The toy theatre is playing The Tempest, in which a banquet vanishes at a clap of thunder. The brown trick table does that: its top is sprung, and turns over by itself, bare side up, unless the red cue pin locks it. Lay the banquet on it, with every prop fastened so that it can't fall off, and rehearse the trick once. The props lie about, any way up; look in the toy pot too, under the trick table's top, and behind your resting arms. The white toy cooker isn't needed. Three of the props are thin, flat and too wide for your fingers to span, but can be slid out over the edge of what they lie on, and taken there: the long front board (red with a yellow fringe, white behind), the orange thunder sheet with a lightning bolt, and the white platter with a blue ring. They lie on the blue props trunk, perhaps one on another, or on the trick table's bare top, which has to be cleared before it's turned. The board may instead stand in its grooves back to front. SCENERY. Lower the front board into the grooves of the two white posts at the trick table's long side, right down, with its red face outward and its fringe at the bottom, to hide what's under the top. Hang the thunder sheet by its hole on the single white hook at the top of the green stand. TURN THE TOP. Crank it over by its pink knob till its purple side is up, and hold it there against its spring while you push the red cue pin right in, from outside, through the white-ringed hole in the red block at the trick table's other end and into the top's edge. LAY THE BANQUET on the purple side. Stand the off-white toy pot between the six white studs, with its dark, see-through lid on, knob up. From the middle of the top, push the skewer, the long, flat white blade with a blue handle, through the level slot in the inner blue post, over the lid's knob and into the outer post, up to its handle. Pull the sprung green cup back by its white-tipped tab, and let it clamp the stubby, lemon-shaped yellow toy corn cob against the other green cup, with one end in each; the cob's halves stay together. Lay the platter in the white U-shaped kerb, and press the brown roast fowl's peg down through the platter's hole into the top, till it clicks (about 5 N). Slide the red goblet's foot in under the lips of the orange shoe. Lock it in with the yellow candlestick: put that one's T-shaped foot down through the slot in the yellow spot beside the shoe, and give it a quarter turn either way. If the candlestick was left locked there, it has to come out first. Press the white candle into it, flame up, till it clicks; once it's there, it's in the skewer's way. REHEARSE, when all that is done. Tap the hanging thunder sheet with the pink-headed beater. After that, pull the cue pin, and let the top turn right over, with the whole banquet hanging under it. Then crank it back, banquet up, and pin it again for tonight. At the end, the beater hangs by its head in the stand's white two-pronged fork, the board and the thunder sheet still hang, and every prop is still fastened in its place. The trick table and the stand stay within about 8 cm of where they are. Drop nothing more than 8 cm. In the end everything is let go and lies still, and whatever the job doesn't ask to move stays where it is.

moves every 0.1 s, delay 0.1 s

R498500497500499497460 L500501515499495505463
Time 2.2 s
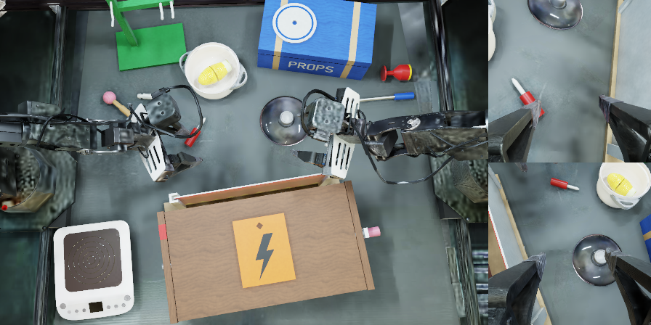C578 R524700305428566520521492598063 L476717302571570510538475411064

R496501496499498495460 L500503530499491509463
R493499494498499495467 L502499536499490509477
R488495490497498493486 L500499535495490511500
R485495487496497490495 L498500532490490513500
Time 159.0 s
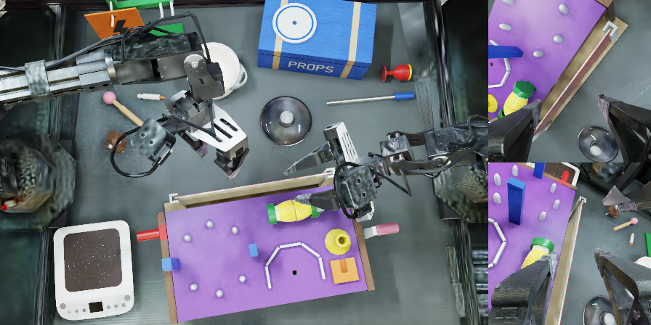C578 R518680278415551485463463585041 L488685285505587450430539560063

R479492524509497496500 L478510511493489506500
R477493528512496494500 L474512510491487508500
R481493525509497496500 L479511509492489507500
R483494529510497495500 L479512512492488507500
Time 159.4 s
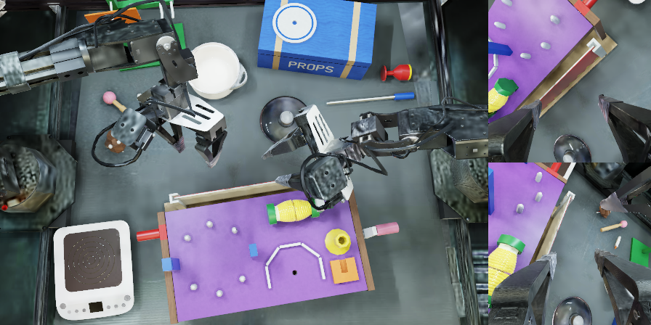C578 R510680285420559488455454576041 L479686290508583444420538546063

R482494533511495494500 L475513511491488507500
R484494530509496495500 L478513509492490507500
R487497534509497494500 L478514511492489507500
R487498537510496493500 L476516510491488508500
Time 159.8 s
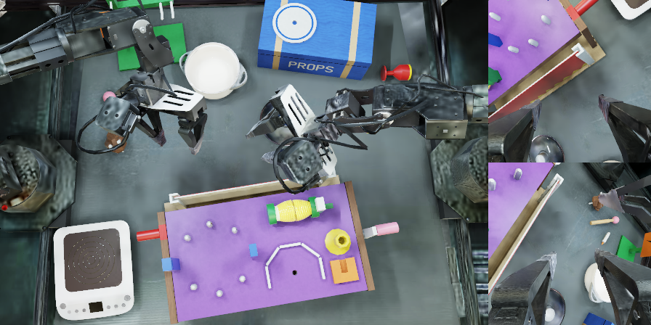C578 R505681295426566491446448566041 L472688294511579439413537531063

R489497535510496494500 L478515510492488507500
R492498538509496493500 L477515510491488507500
R493499540509496493500 L476516509490488507500
R495500539508496493500 L477516510491489507500
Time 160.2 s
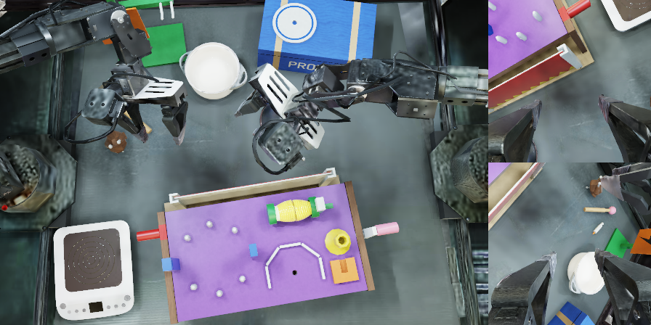C578 R501683306433574495436446555041 L463692298516574435407533515063

R497500540508496492500 L477517510491489507500
R500500542508496492500 L476518509491489507500
R501501544508496491500 L476519509491489507500
R504502544507497491500 L476519509490489507500
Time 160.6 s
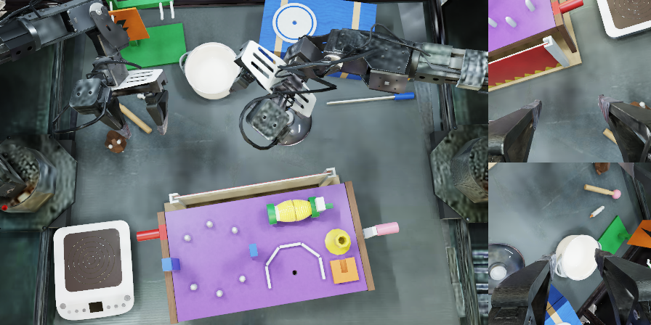C578 R499687319443582499426449544041 L455696302521570432404528498063

R506502543506496491500 L476520509490489506500
R508501544506496491500 L476520510490489506500
R506497530503498495500 L484515505492493505500
R508497529503498495500 L484518504492493505500
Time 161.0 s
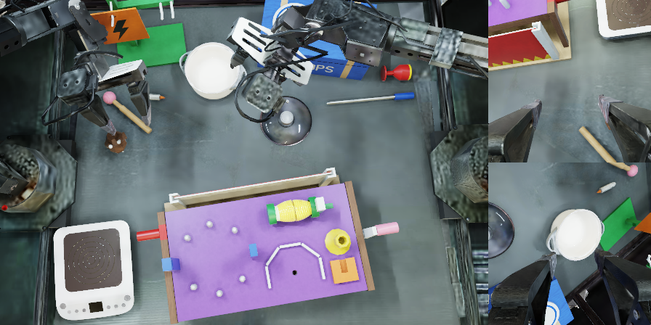C578 R500691333454589502417456535041 L447700307528566430404523483063

R510499532504497493500 L481522505490492506500
R514502540504497491500 L476525509489489507500
R510497530502499495500 L483519505492493505500
R513498529502499495500 L483521504492493505500
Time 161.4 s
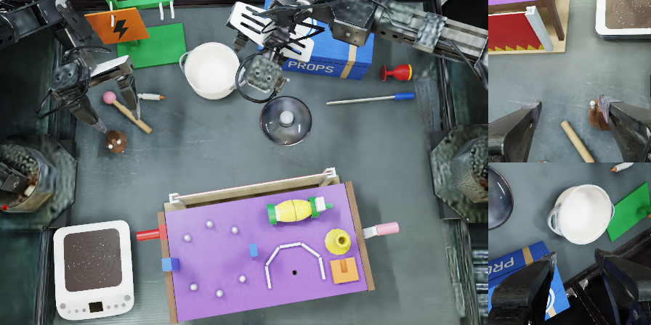C578 R503695343463593504412463530041 L441705310533563429406517471063

R514498531503497493500 L481526505491492506500
R519501537503496491500 L476530508489490507500
R515497529502499495500 L483522504491493505500
R516497527501499495500 L484526502492494504500
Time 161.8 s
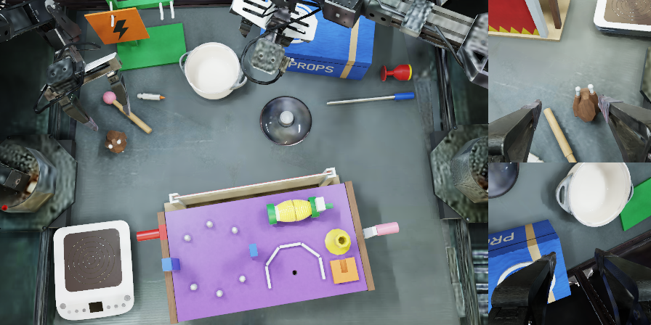C578 R507698353472596504407472524041 L435712314537560429409510460063

R518498529501497493500 L482533502491493504500
R523500535501497491500 L478539505490491505500
R518495527501499495500 L484528500492494504500
R520496526500499495500 L492515496494498502500
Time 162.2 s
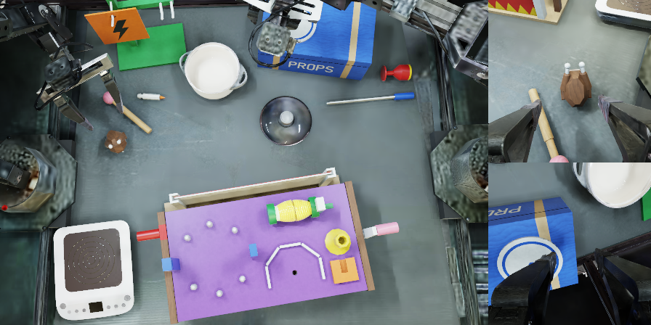C578 R513702363482598504404481520041 L430721317542557430413504451063

R523498527500498493500 L497507491495501501500
R526499530500498492500 L498506491495501501500
R521495525500500495500 L498505492495501501500
R519493520500500496500 L498505491495501501500
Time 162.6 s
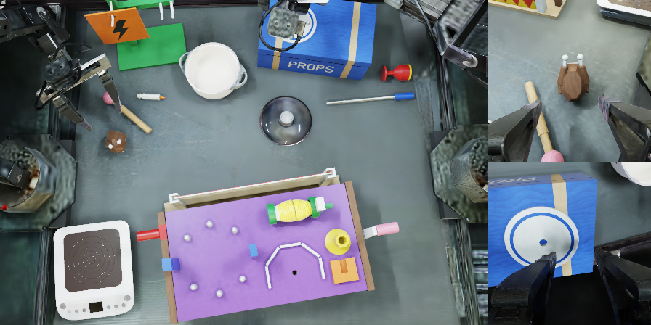C578 R519705371491600503402491517041 L429722317543557430414502449063

R517493517500499496500 L498504493497501500500
R516493516500499497500 L499502496
R515492515500500498500 L500501498
R514491513500500498500
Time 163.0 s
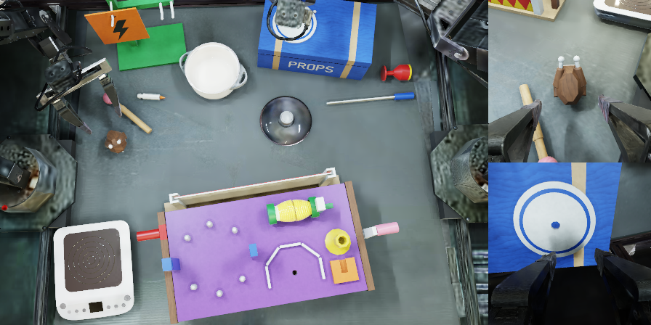C578 R524707376497600501401497515041 L428723316542555428413501450063

R511491511
R510490510500500499500
R509490510
R510489510501500499500
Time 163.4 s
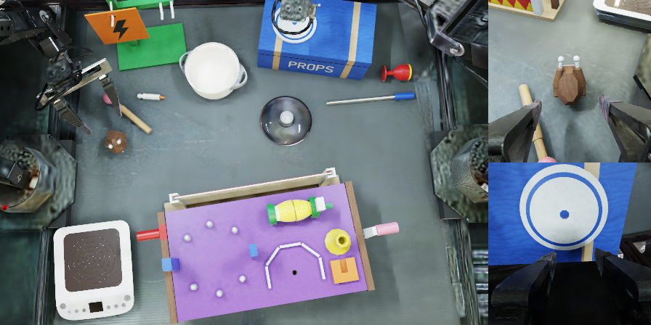C578 R527709379500600500401500513041 L428724316542555428413501450063

R510489509
R507488507
R506488505
R504487504
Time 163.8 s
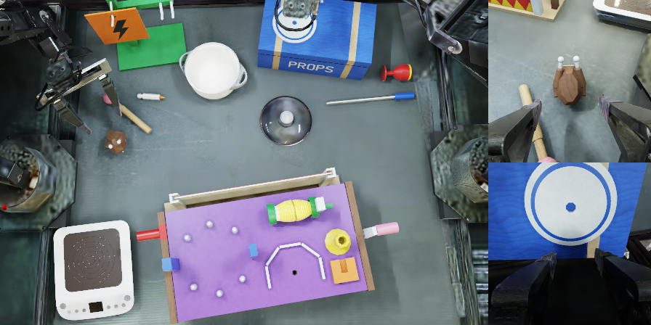C578 R528709380502600500401502513041 L428724316542555428413501450063

R504488503
R505488504
R504487503
R503488504
R502488502
R500489501
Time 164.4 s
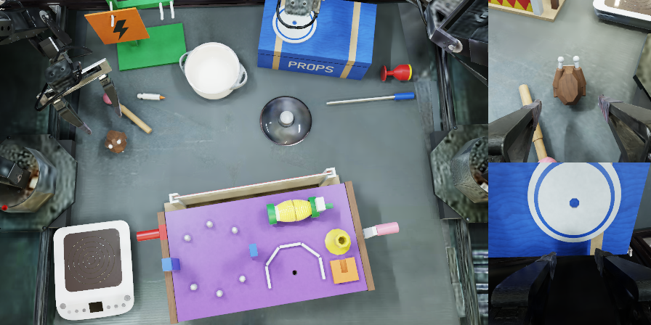C578 R529708381502600500401502513041 L428724316542555428413501450063

R499492500
R500495500
R500497500
hold
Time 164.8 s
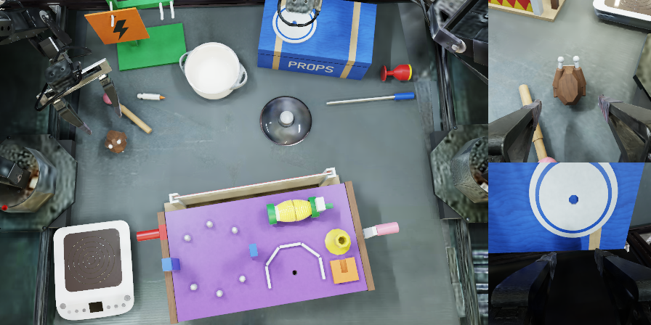C578 R529706381501600501401501513041 L428724316542555428413501450063

hold
hold
R500507501
R501511502
R502515502
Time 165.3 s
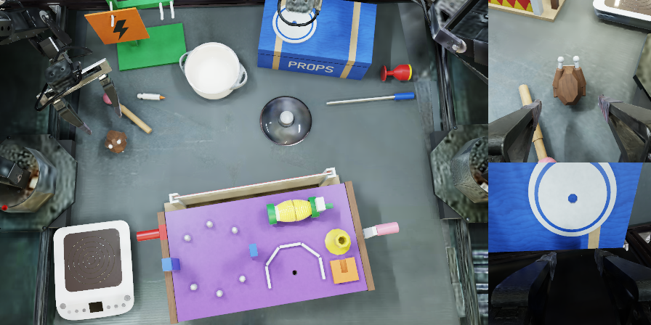C578 R529706382500600501401500513041 L428724316542555428413501450063

R502517500
R502518499
R502518498
R502518498
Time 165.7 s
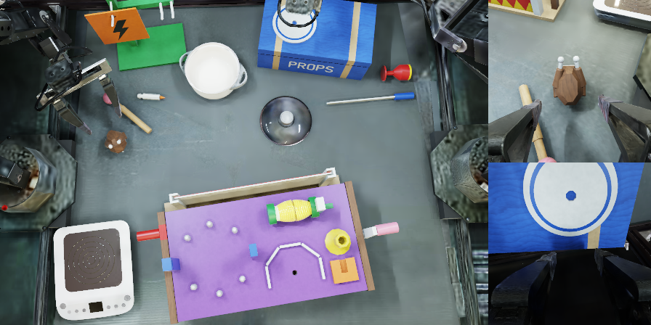C578 R529708383499600503401498514041 L428724316542555428413501450063

R502520498498500497500
R502518498498500497500
R502518497498500497500
R502517497498500497500
